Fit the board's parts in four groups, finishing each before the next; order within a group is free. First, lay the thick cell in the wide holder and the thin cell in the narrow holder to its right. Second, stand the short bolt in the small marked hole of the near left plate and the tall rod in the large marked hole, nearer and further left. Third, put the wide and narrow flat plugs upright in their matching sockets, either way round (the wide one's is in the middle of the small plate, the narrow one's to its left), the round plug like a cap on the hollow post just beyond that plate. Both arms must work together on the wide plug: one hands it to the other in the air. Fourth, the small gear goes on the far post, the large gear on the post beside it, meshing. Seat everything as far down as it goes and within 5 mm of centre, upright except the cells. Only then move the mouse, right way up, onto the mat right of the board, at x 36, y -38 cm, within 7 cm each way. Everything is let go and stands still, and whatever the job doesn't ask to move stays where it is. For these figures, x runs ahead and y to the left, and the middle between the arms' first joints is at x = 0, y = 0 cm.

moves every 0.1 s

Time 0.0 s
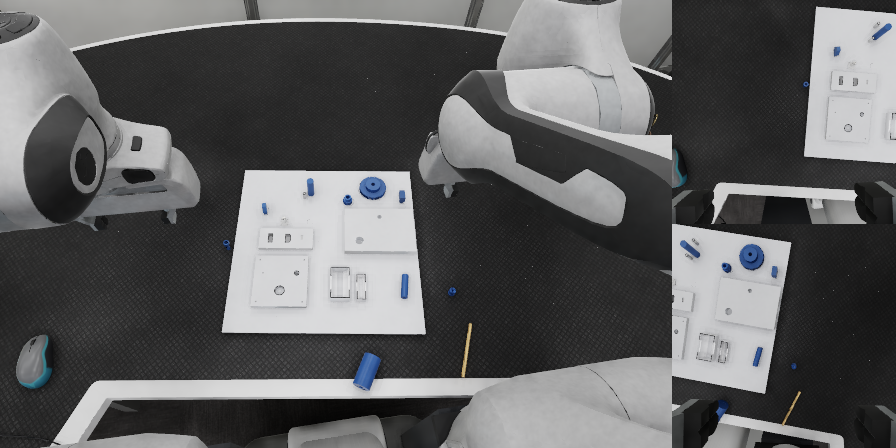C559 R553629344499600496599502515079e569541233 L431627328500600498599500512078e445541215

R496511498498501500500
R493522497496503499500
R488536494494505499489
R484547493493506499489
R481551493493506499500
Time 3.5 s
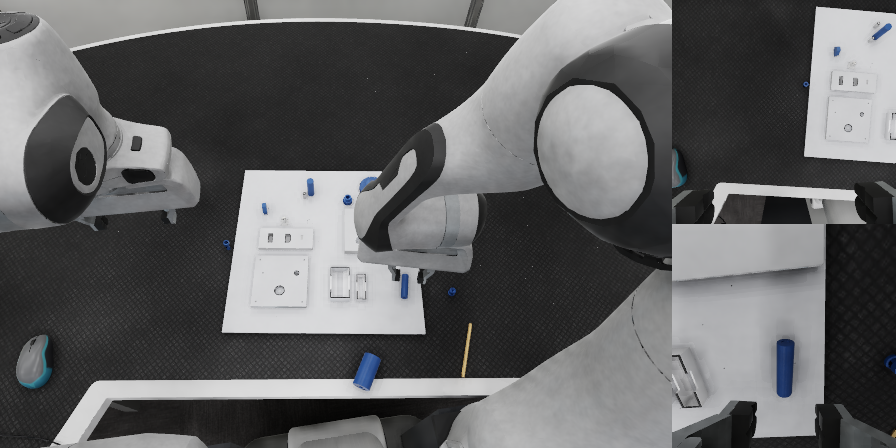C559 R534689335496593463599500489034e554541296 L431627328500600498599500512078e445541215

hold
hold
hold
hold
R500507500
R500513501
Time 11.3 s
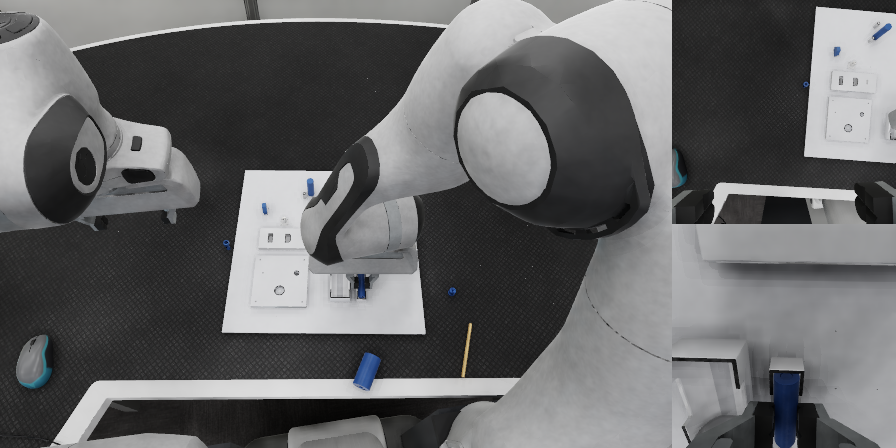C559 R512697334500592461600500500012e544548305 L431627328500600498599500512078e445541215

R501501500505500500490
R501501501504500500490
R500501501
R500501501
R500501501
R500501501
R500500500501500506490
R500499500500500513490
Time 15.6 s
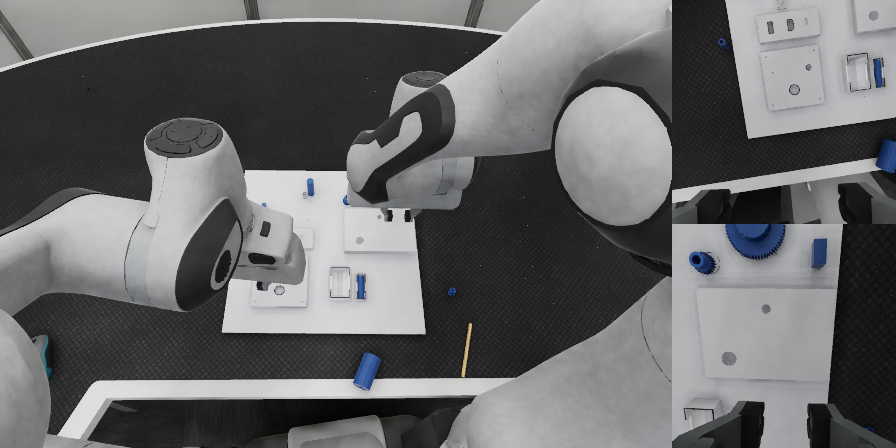C559 R530676362497598481600503499025e556540293 L465649314499600491599500489060e441540217

R526477527504499497500 L531526486497503500496
R526477529505499497500 L532527486497504500500
R530475534506499497500 L537530484497504500500
R525478527505500497500 L530526486498503500500
R526479529505500497500 L531527485498503500500
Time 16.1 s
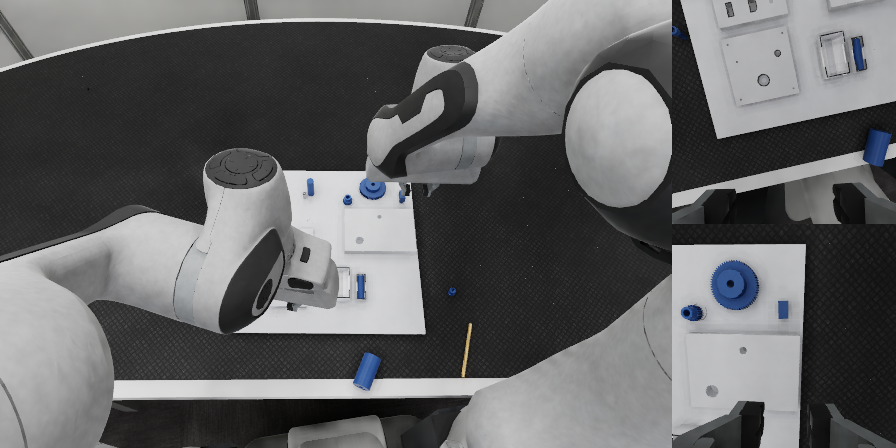C559 R539671373497599488600503499025e558540294 L476657310498599489598500482054e441538224

R526479530506499497500 L532527484497504500500
R529478535507499497500 L536530482497505501500
R524482529506499497500 L530525486497503501500
R522484527505500497500 L533526486497503501500
R521486526504500497500 L537527486497504500500
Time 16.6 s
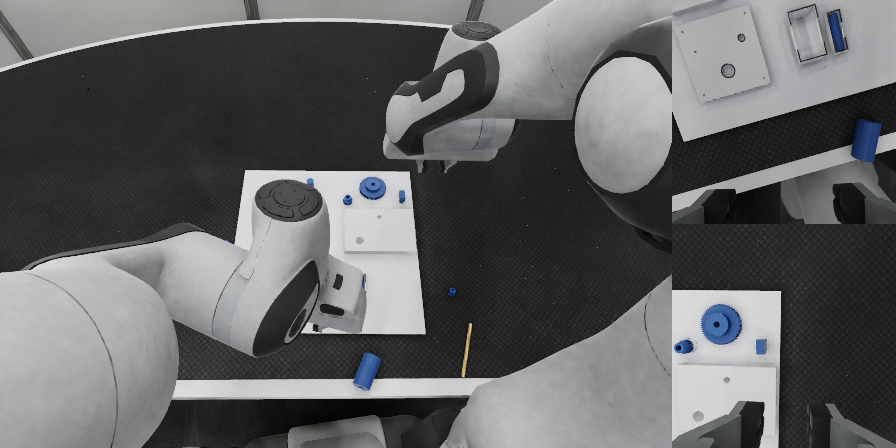C559 R546665383497600496600503499025e560540294 L485664305496599488597501475054e444536233

R521486529505500497500 L542529484496505500500
R517489523504499497500 L534524487496503500500
R512492516502499497500 L536525487496503500500
R507495509500499497500 L538527487496503499500
R504496505500500497500 L542530484496505500500
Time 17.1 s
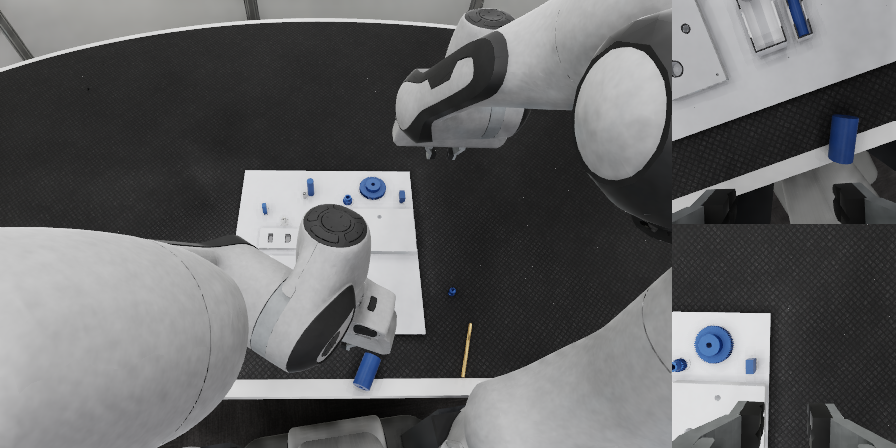C559 R550664389497600500600503500025e561541296 L497672300495599486595501469054e450535245

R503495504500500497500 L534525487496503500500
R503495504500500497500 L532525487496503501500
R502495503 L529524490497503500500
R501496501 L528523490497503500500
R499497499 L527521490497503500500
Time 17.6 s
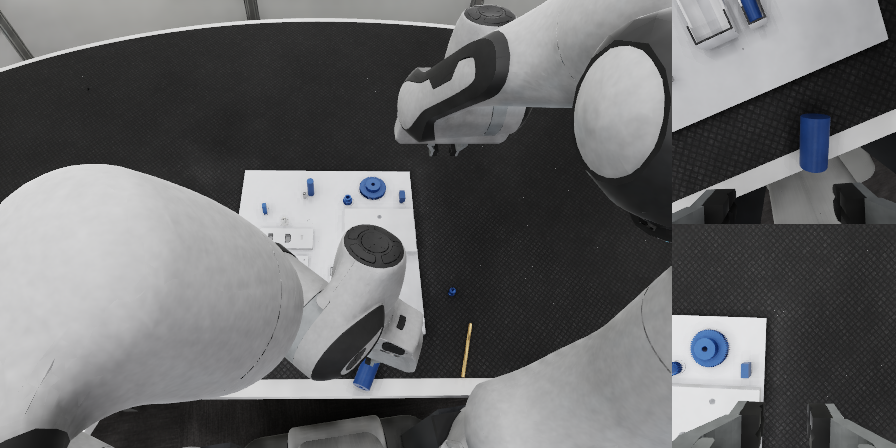C559 R552663390500600501600500501025e561541296 L506678297493598484593500464054e456537257

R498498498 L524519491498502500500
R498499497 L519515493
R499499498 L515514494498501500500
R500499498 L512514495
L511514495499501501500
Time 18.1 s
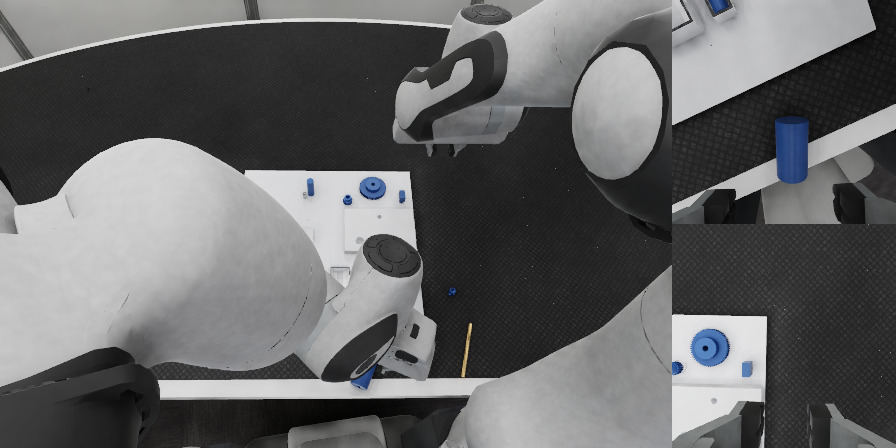C559 R551663390500600500600500500025e561541296 L510682295493598483592500461054e459539263

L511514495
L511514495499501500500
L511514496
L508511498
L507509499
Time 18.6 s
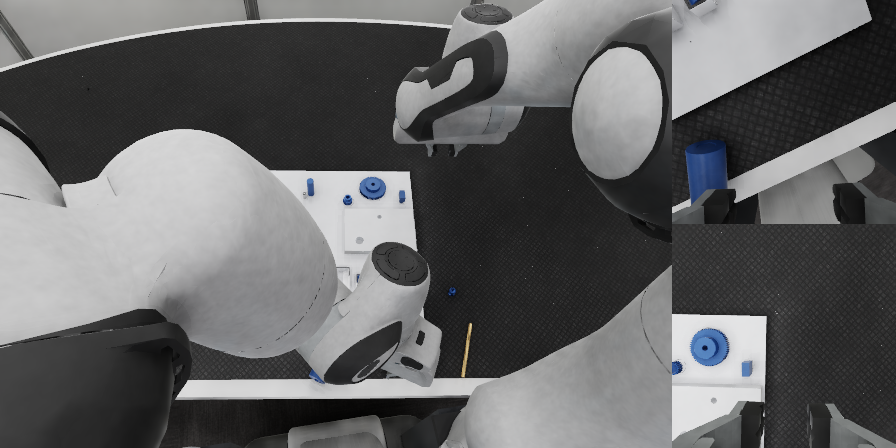C559 R551663390500600500600500499025e561541296 L512685294492598482592500460054e461540267

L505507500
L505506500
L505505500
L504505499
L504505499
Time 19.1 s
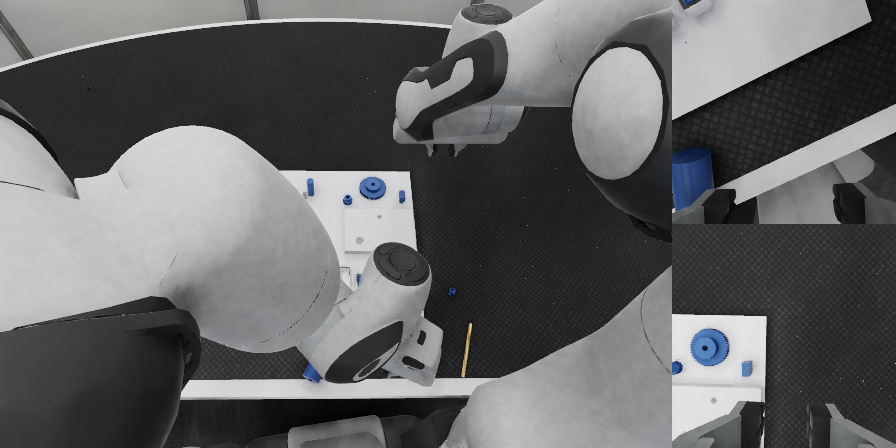C559 R551663390500600500600500499025e561541296 L513686294492598482592500460054e462541269

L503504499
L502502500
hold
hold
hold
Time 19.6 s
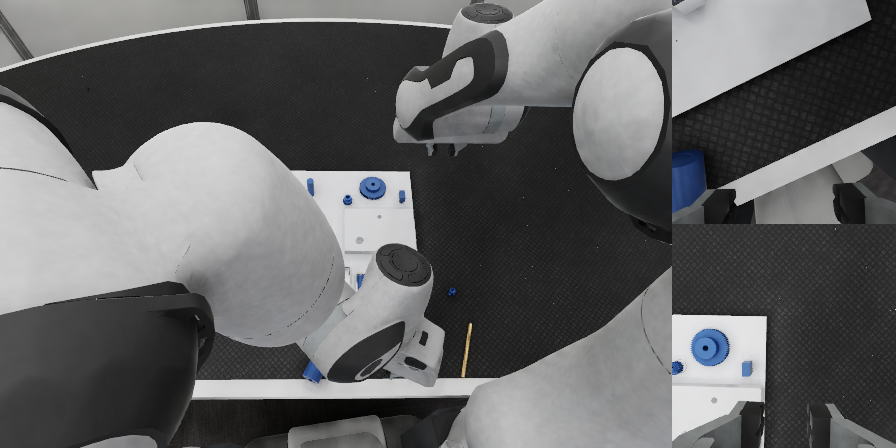C559 R551662390500600500600500499025e561541296 L514687294493598482592500460054e462541270

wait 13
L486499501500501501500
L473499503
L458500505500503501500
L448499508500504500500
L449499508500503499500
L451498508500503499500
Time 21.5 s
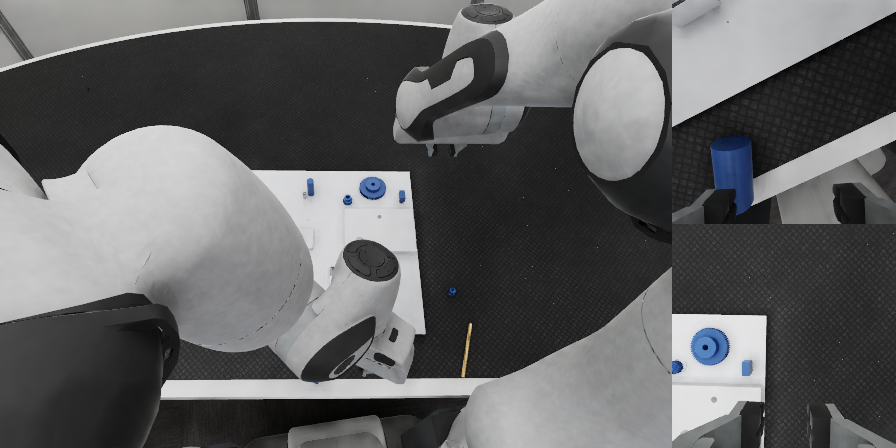C559 R551662390500600500600500499025e561541296 L503687295491598481591501459054e459540267

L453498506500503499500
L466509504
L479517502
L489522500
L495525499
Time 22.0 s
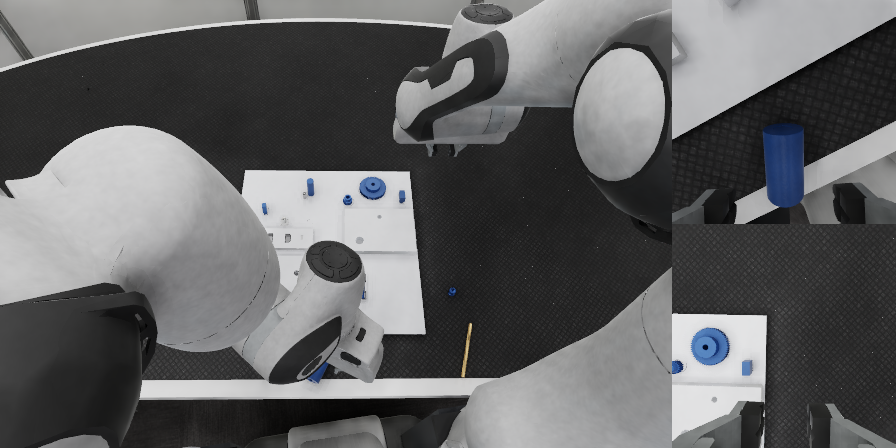C559 R551662389500600500600500500025e561541296 L491689297490598483590502456054e457539267

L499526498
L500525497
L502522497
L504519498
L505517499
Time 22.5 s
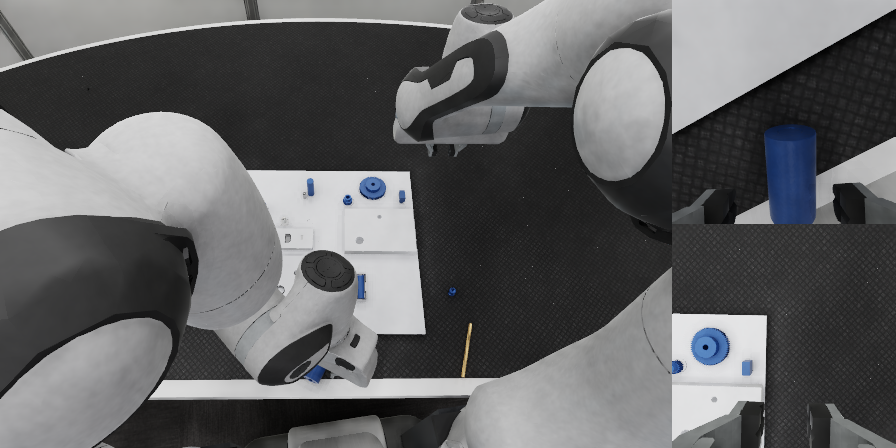C559 R551662389500600500600500500025e561541296 L490694296490598483589501455054e459542275

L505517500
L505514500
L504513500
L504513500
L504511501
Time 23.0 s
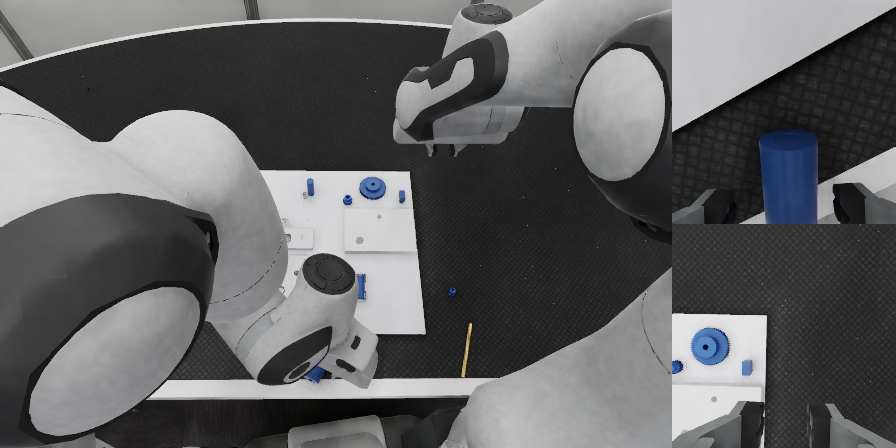C559 R551662389500600500600500500025e561541296 L490697296490598483589501455054e460544278

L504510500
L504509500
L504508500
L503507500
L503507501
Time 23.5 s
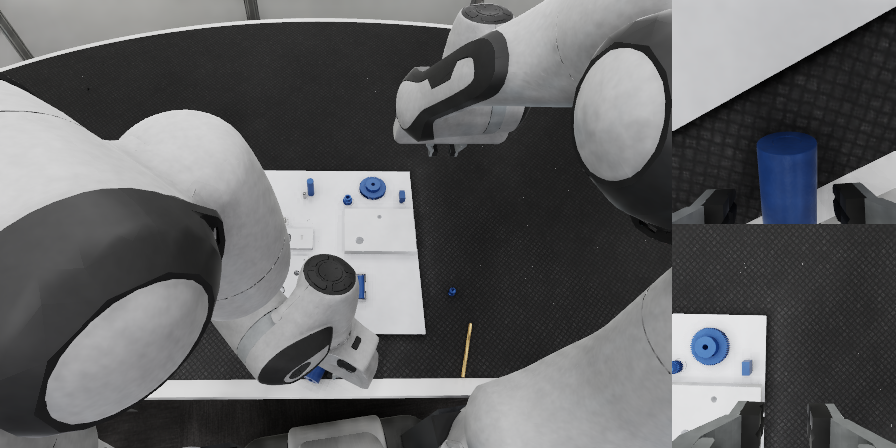C559 R551662389500600500600500500025e561541296 L491698296490598483590501456054e461544279

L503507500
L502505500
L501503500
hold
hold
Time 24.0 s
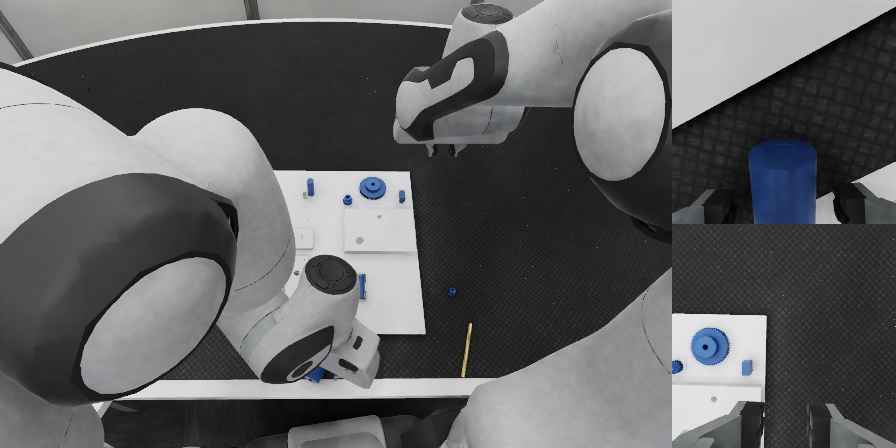C559 R551662389500600500600500500025e561541296 L491700296491598481590500456054e462546282

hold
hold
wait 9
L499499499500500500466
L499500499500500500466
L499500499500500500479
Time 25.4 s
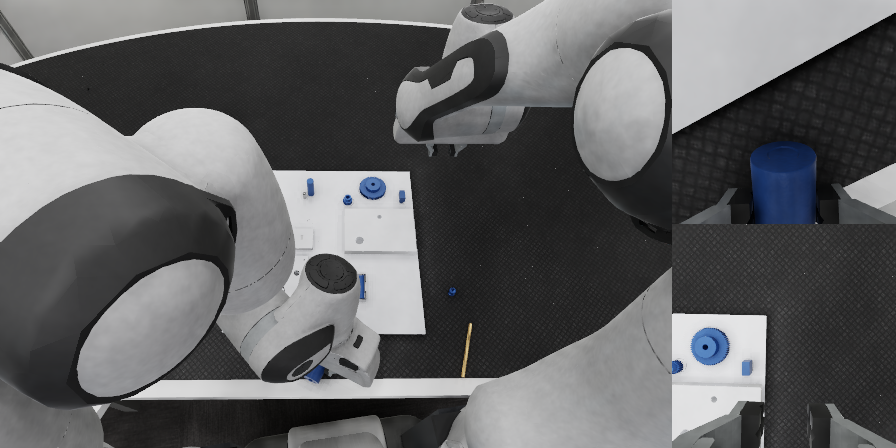C559 R551662389500600500600500500025e561541296 L491699297491598482590500456031e462546281

L499500498500500500490
L499500498500500500490
L499500499500500500490
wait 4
L500487500
L500474501
L504463515499494500490
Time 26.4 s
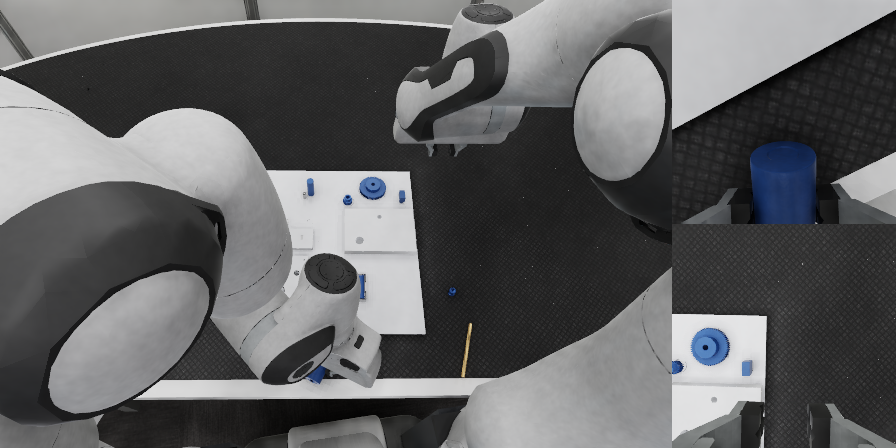C559 R551662390500600500600500500025e561541296 L492697297492598482591499458031e460544279

L505456529498490502490
L507462541497487502490
L512471547496487502490
L514482544494488501490
L517491543493487501490
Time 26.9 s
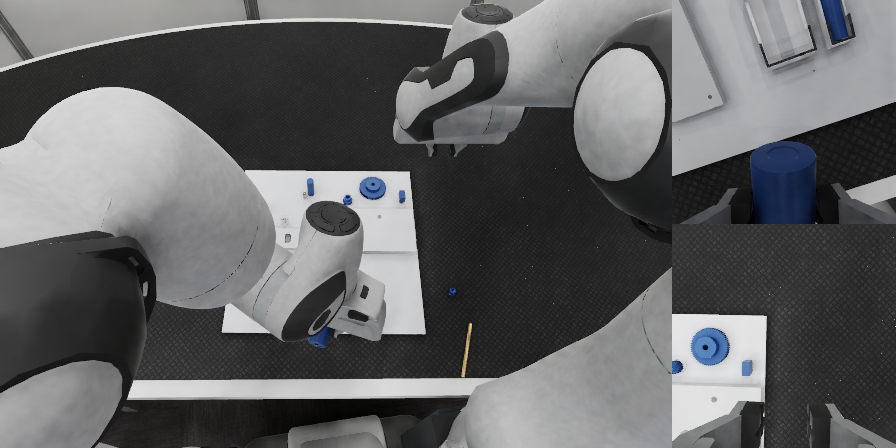C559 R551662390500600500600500500025e561541296 L494685311493598481596501472031e455540270

L518497544492485501490
L519501542492485500490
L520505543491485500490
L520507542491486500490
L519507539491487500490
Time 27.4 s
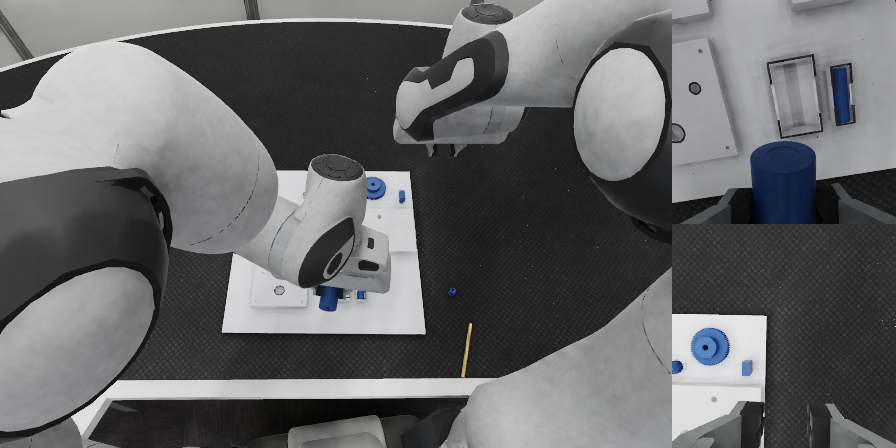C559 R551662390500600500600500500025e561541296 L497682326496597478599501488031e455542277

L516508528492490500490
L514511523493491500490
L512513519493491500490
L511513516493492500490
L509515512494494500490
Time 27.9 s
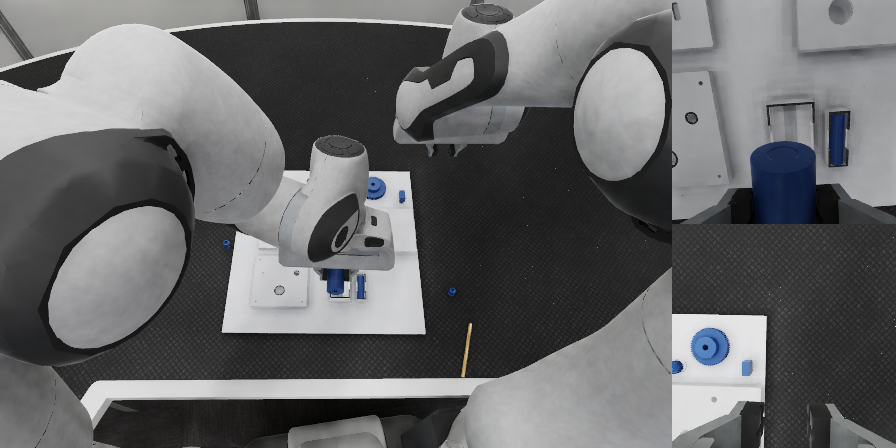C559 R551662390500600500600500500025e561541296 L499684333498597475600501497031e455545284

L508516508494496499490
L507514505494498499490
L506514504495498499490
L506514504496498499490
L506512504496498499490
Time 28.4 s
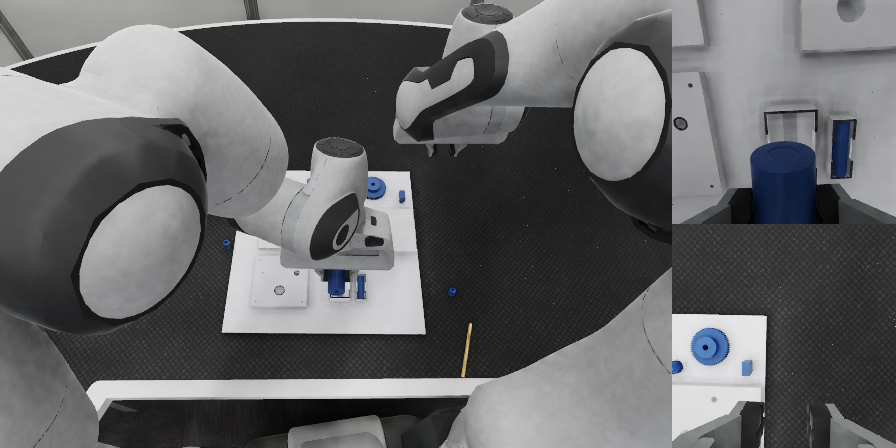C559 R551662390500600500600500500025e561541296 L500687334499596473600501499031e456547287

L506512505497499499490
L507512505497499499490
L507512505
L506512506
L506511506
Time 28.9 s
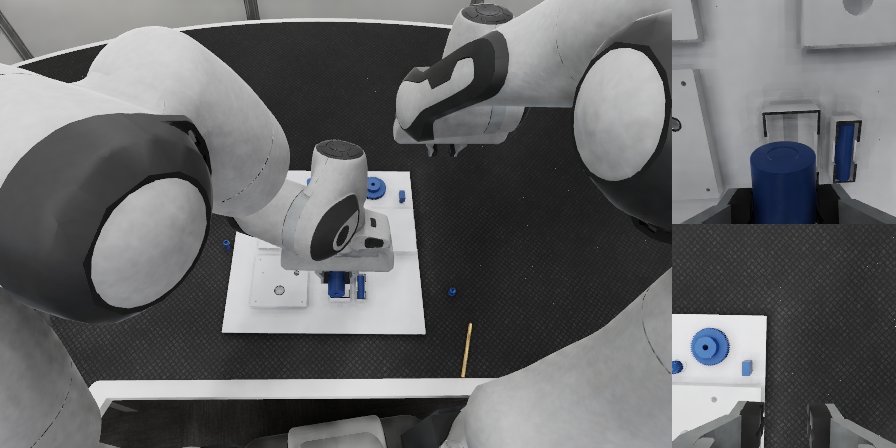C559 R551662390500600500600500500025e561541296 L500689333499596471600501499031e456548289

L506509506
L506508506
L506508506
L506507505
L504506503
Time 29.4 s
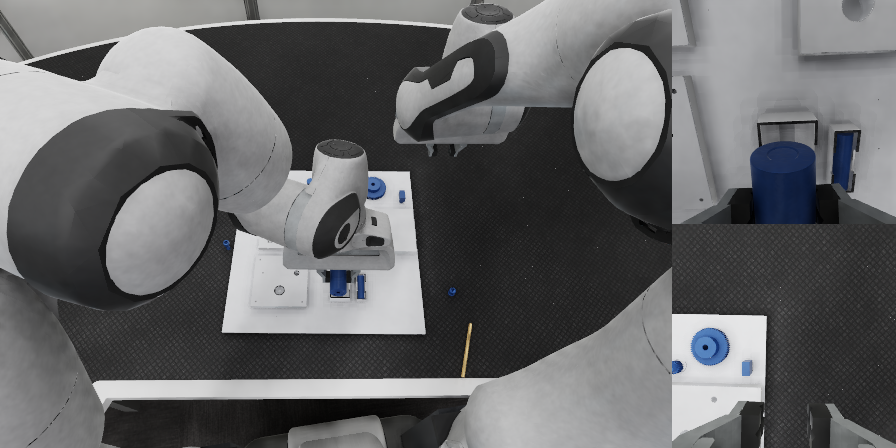C559 R551662390500600500600500500025e561541296 L501691335500596471600500500031e457550291

L503504501
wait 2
L500497499
L500497499
L499497499
L499497499
L499497499
L499497499
L499497499
L499497499
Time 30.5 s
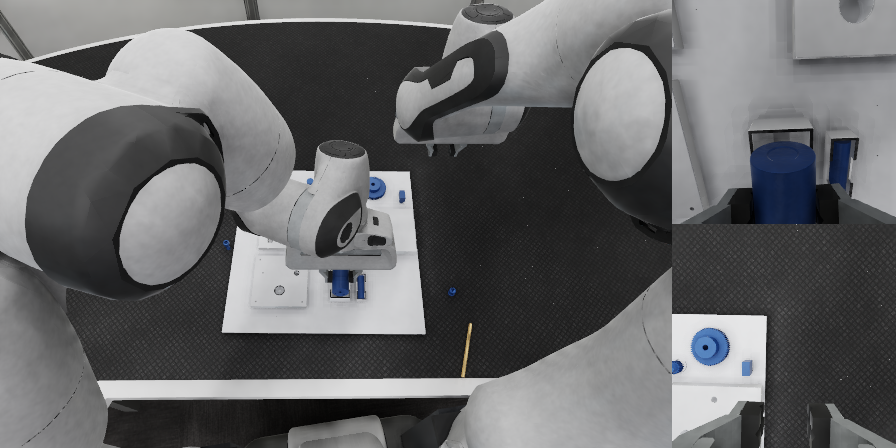C559 R551662390500600500600500500025e561541296 L502692335500595470600500500031e457551293

L498497499
L498498498
L498499498
L498500497
L498500497
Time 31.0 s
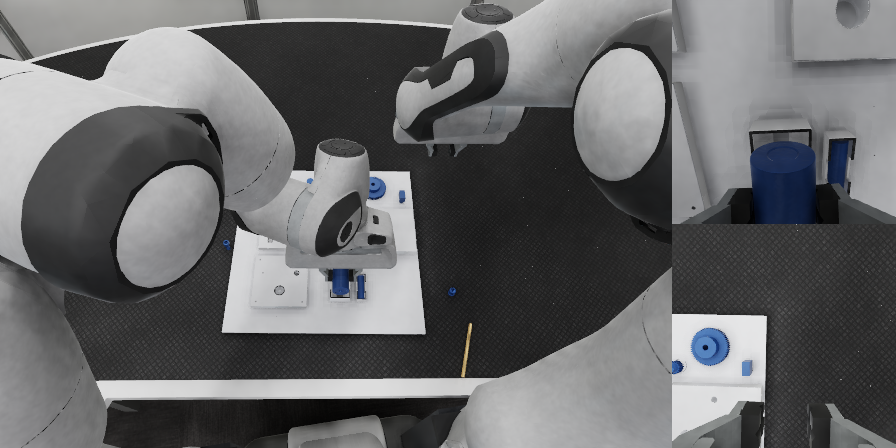C559 R551662390500600500600500500025e561541296 L502691335500595470600500500031e457551292

L498500497
L499500498
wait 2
L500500501501500500490
L500501501
L500503501
L501504501
L501505502
L501505502
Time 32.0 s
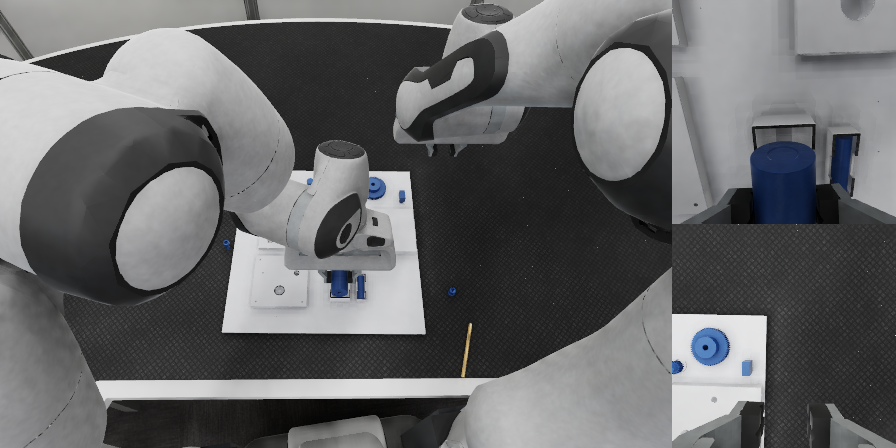C559 R551662390500600500600500500025e561541296 L501691335500595470600500500031e457550292

L501505504
L501506505
L501506506
L502506507
L503505507
L503505507
L504505507503500499490
L504505507506500499490
L504506506507500499490
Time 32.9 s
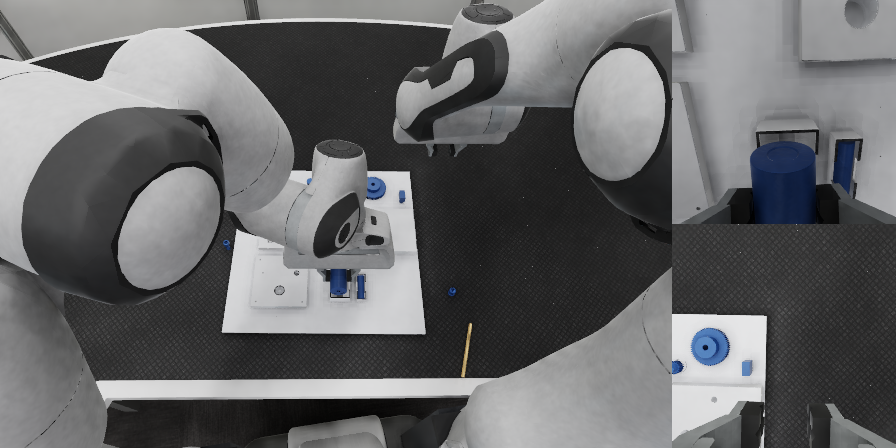C559 R551662390500600500600500500025e561541296 L501691336500596472600500500031e457550292

L503507504508500500490
L501509501508500500490
L501511501507500500490
L501512500506499500490
L501510501505499501490
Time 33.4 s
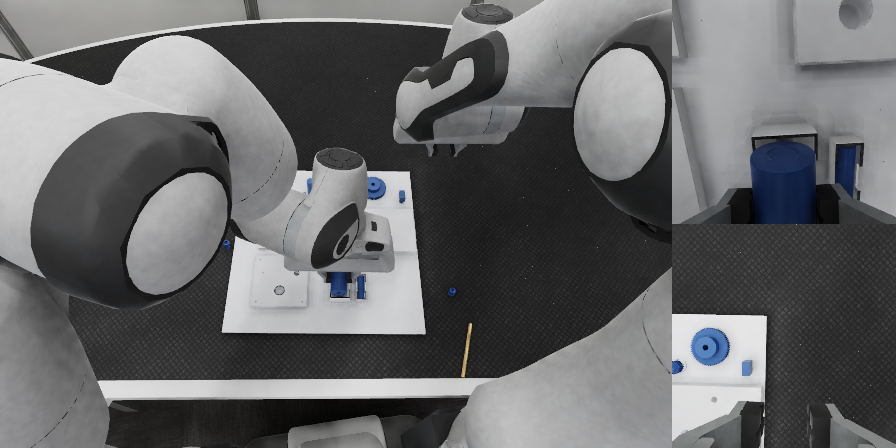C559 R551662390500600500600500500025e561541296 L501693336500597477600499498031e458550291

L502509502504498501490
L502508503503498500490
L503507503503498500490
L503507503503498500490
L503507503503498500490
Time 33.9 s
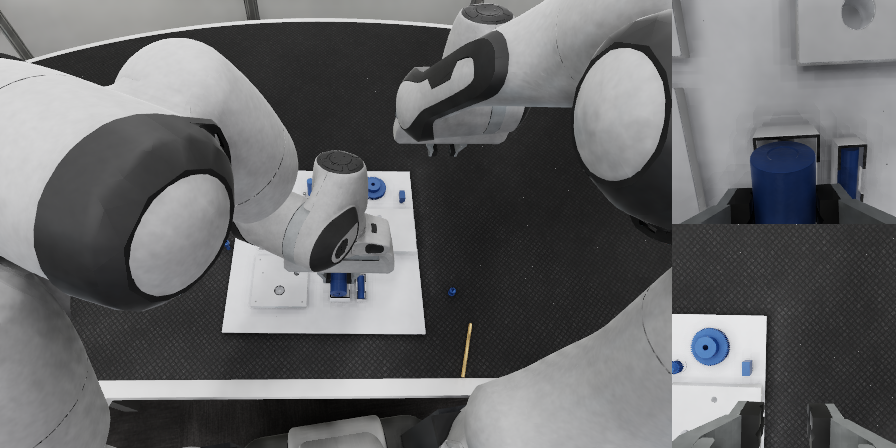C559 R551662390500600500600500500025e561541296 L501693336500598478600500499031e459551291

L502507502
L502506501
L502504501
L501502501
hold
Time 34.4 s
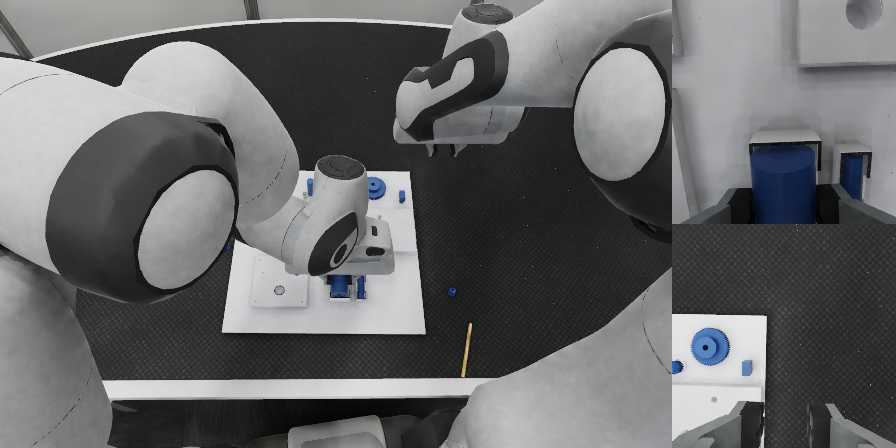C559 R551662390500600500600500500025e561541296 L501695336500598480600500500031e459551293

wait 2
L500495500
L498490500
L498490500500501500514
L498490500500501500514
L498490499499501500513
L498491499
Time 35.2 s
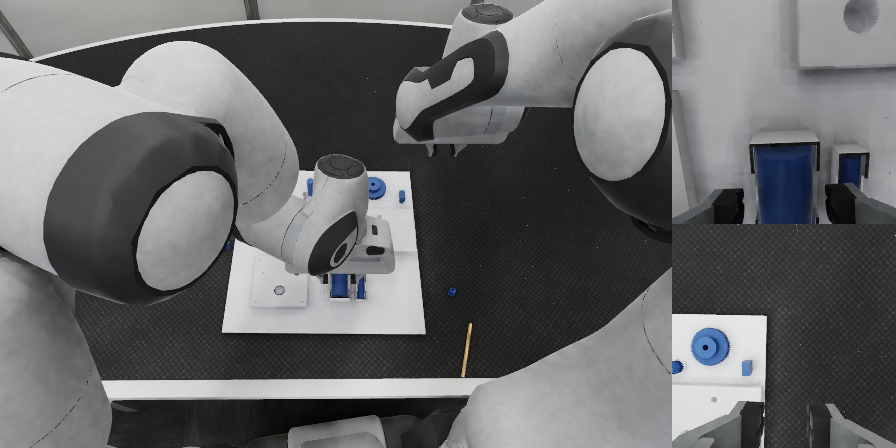C559 R551662390500600500600500500025e561541296 L501695336500598481600500500045e459551292

L498491498
L498492498
L489484501500500500500
L481477504
L468479509502500500500
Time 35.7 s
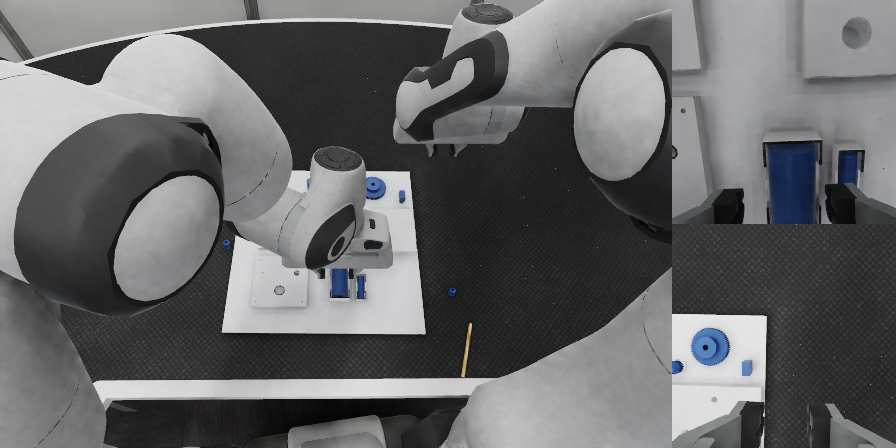C559 R551662390500600500600500500025e561541296 L499691338500598482600500500045e457549290

L459483512503501500500
L453490513503501499500
L450496514504501500492
L450499516504501500492
L452501517505501499500
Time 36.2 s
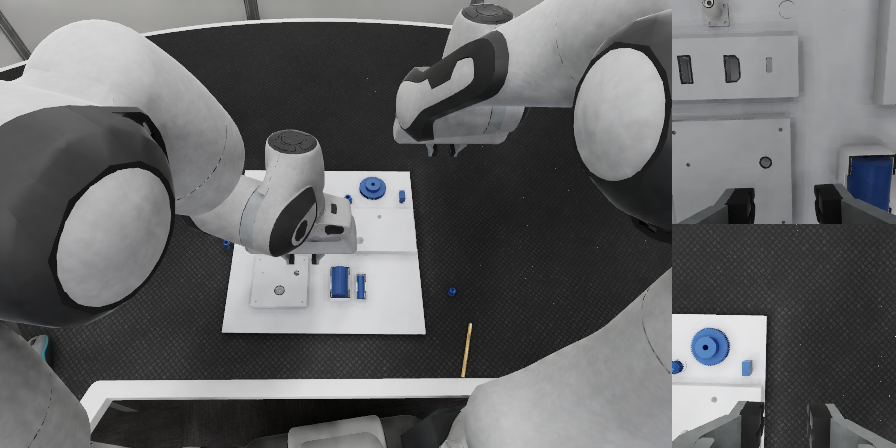C559 R551662390500600500600500500025e561541296 L482686343500599484600501501034e451545286

L454502518506502499500
L454502518507502499500
L454503518507502499500
L454502518507502499500
L454502518507502500500
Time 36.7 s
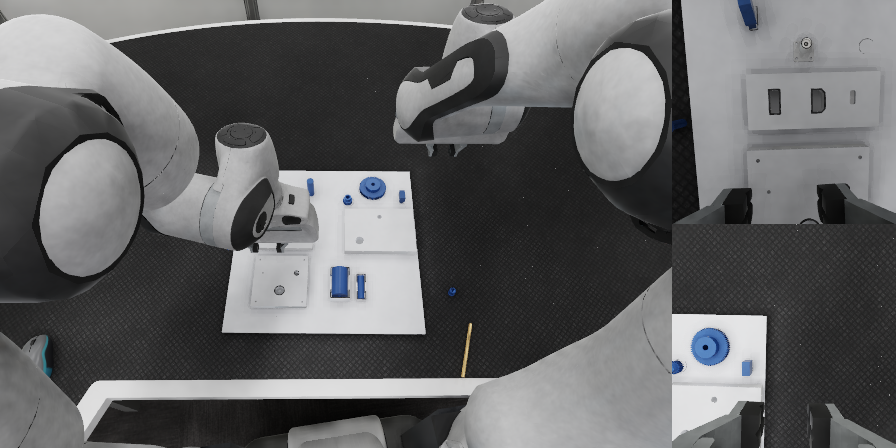C559 R551662390500600500600500500025e561541296 L466686349500599489600500501036e446545286

L454502518507502500500
L468502513505502500500
L471504512505502500500
L475505511505502500500
L476505512505502500500
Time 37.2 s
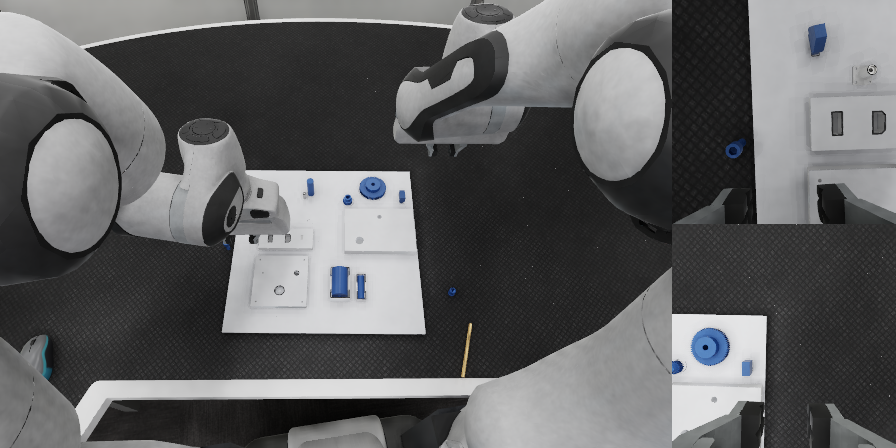C559 R551662390500600500600500500025e561541296 L453686353500600494600500501036e442545286

L477506511504501499500
L480507510504501499500
L484508508503502499500
L488511507503502500500
L491513507503502500500
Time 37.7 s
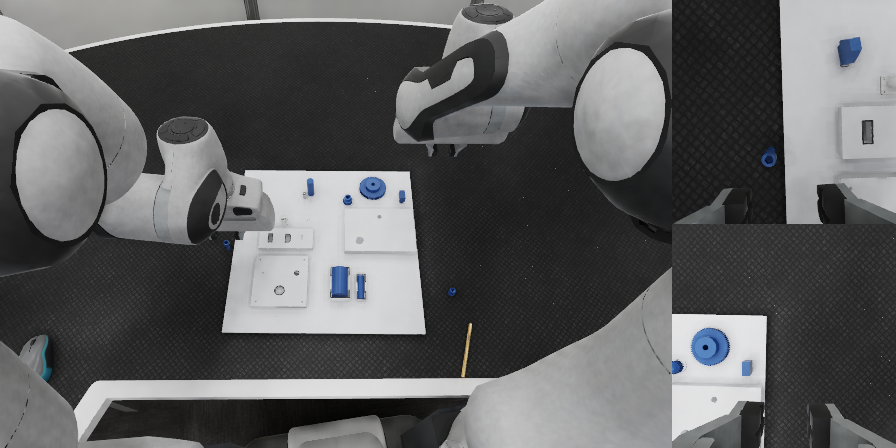C559 R551662390500600500600500500025e561541296 L445686356500600497600500501036e440545286

L493515507503501500500
L493517507503501500500
L492518507503501500500
L493516507
L495514506
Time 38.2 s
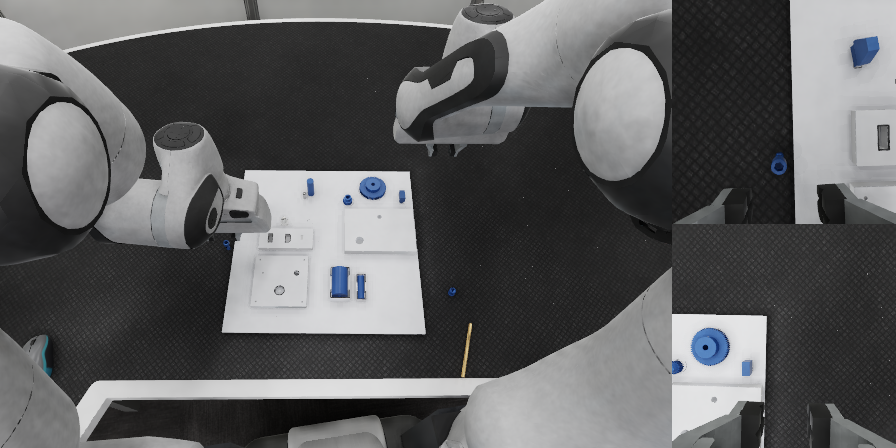C559 R551662390500600500600500500025e561541296 L444688356500600498600500501036e439546288

L497511506
L498510506
L498509506
L498509506
L498508505
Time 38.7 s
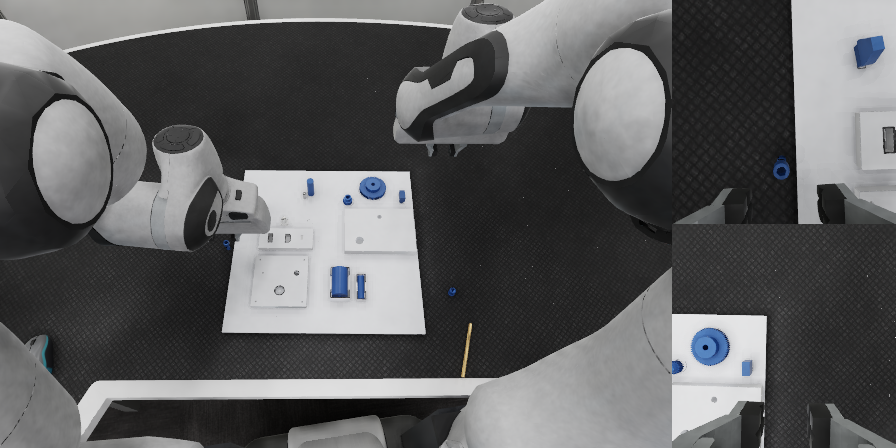C559 R551662390500600500600500500025e561541296 L443689356500600500600500500036e439547290

L499507504
L500504504
L501501503
L501499502
L501498501
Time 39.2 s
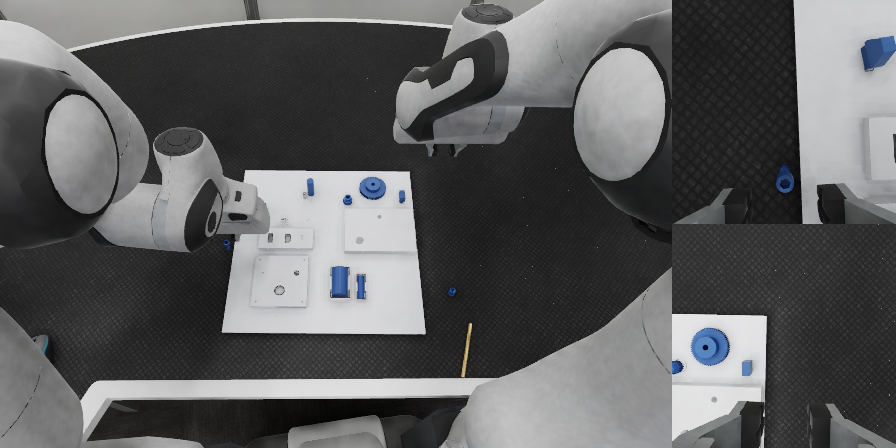C559 R551662390500600500600500500025e561541296 L443691358500600500600500500036e439548292

L501498499
L501498499
L500499498
L500499498
L499499498
L500499498
L500499498
L500499498
L500499498
L500499498
L500499498
L500499498
L500499498
L500499498
L500504499
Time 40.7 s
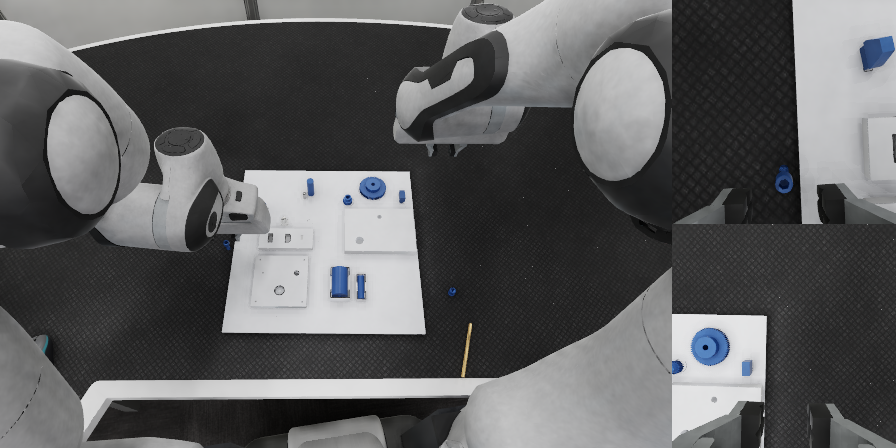C559 R551662390500600500600500500025e561541296 L443691358500600500600500500036e439548292

L500509500
L500510500
L500513501
L500515502
L500516503
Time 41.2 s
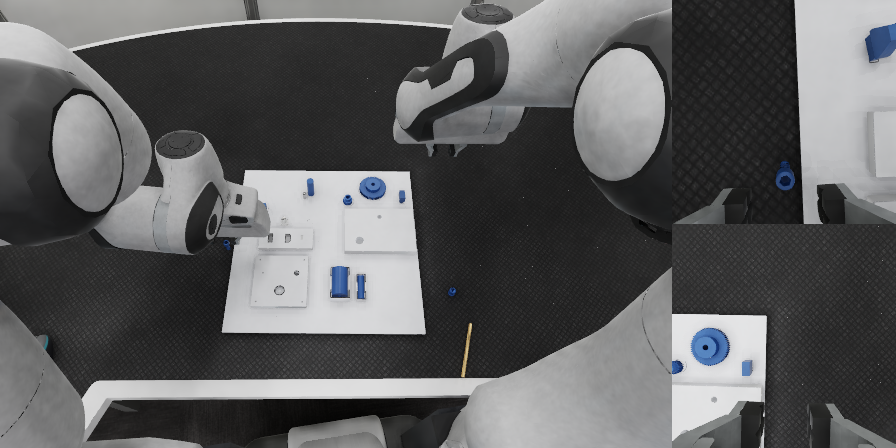C559 R551662390500600500600500500025e561541296 L443693356500600499600500500036e439549293

L501517504
L501517505
L501516506
L501515507
L501512508
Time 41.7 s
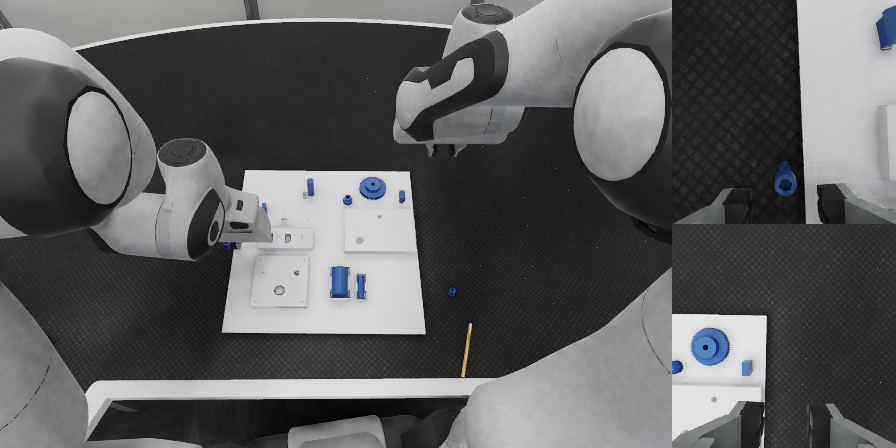C559 R551662390500600500600500500025e561541296 L442696356500600499600500500036e439551295

L501510508
L501508509
L501507509
L501507509
L501507509
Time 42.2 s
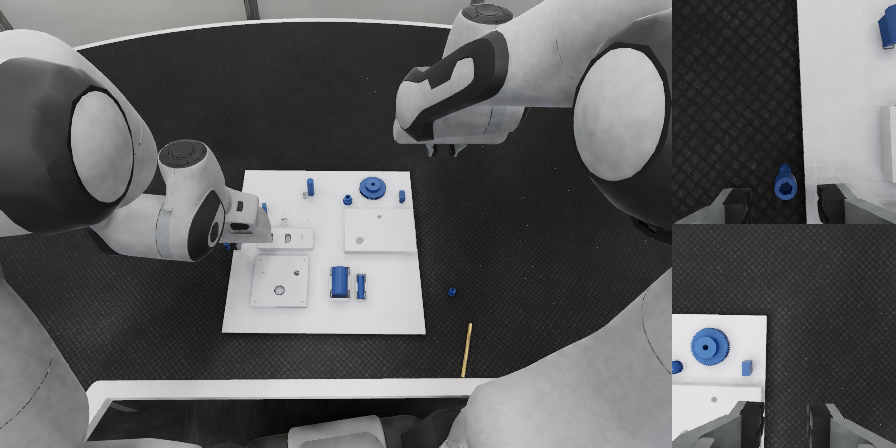C559 R551662390500600500600500500025e561541296 L442697356500600499600500499036e439551296

L501507508
L501506505
L501504503
hold
hold
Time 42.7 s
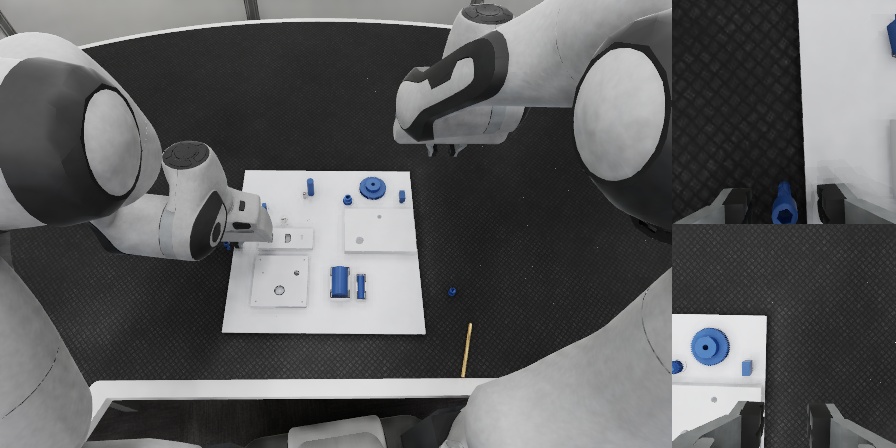C559 R551662390500600500600500500025e561541296 L443699358500600500600500500036e439553298

L500498500
L499497499
L499498499
L500498499
L500498499
L500498499
L500498499
L500498499
L500498499
L500498499
L500498499
L500498498
L500498498
L500499498
L500499497499501500469
L500500497499501500469
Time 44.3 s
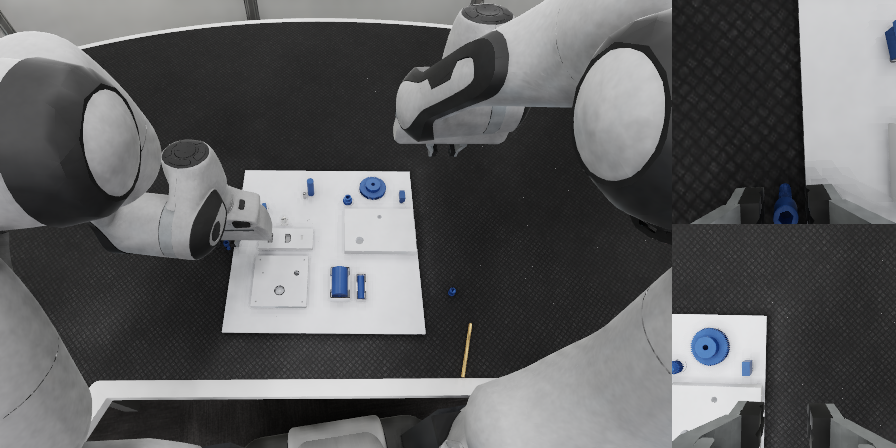C559 R551662390500600500600500500025e561541296 L443698358500600501600500500022e439553298

L500500497499500500482
L500500498499500500495
L500500499499500500495
L500500499499500500495
hold
hold
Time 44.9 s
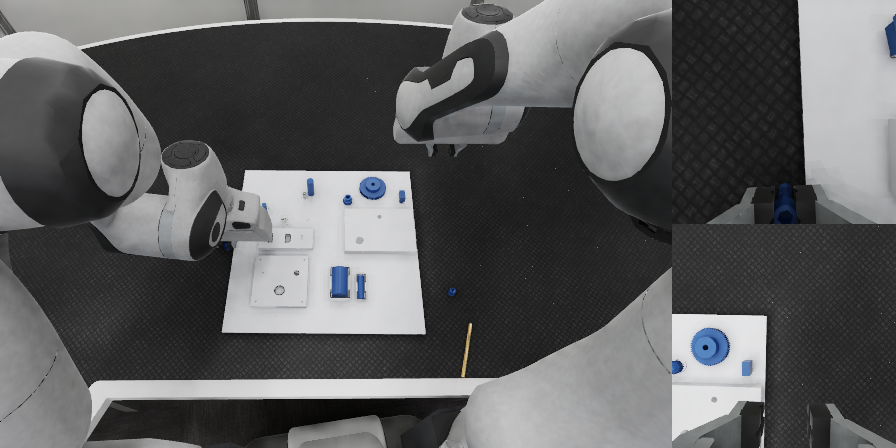C559 R551662390500600500600500500025e561541296 L443698358500600500600500500010e439553298

hold
hold
hold
hold
L500485501
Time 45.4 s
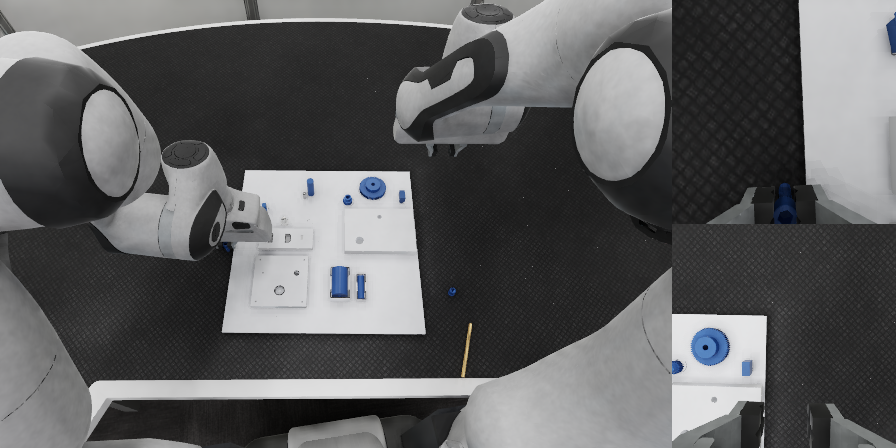C559 R551662390500600500600500500025e561541296 L443698357500600499600500500010e439552297

L500471501
L513458495498500500490
L525450488496500501490
L537459481495500502490
L543471477494499503490
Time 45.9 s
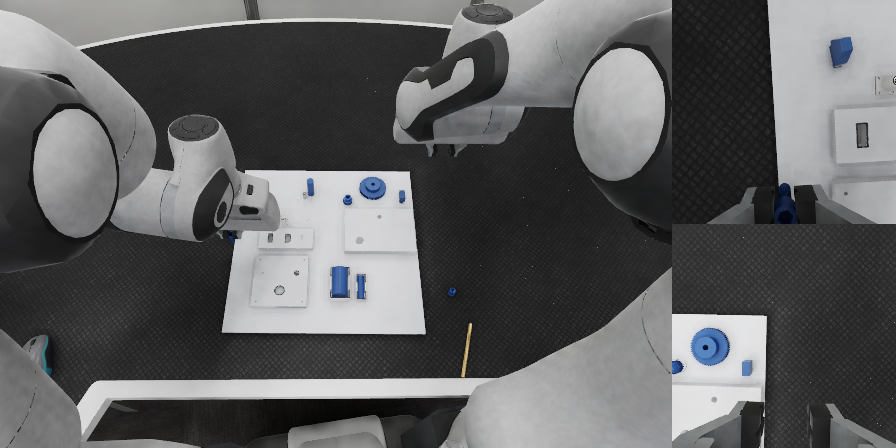C559 R551662390500600500600500500025e561541296 L449685356498600495600502498010e441546287

L544484476494498503490
L544494476494498503490
L544500478494498503490
L542502480494498502490
L542504481494498503490
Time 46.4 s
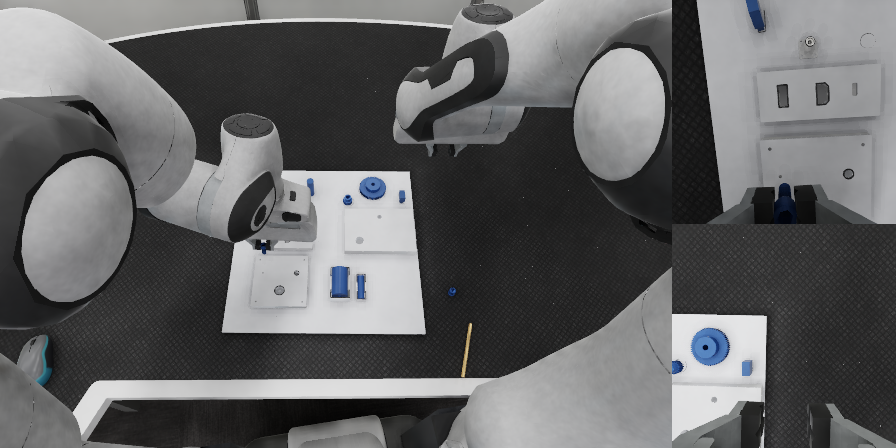C559 R551662390500600500600500500025e561541296 L466683347494599486600506497011e447543282

L541505484494497502490
L539506487495497502490
L529506494496497501490
L521513499496497501490
L515519502496497501490
